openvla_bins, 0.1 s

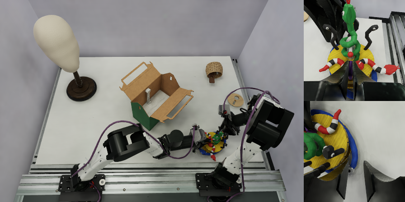R 352 149 986, -72 35 60, 19 -73 66, 28. L 270 190 931, 98 -14 11, 18 83 -53, 7. Camera 952, 1 -53 -85

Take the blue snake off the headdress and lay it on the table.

128 128 129 129 127 128 70 128 128 128 128 128 128 0
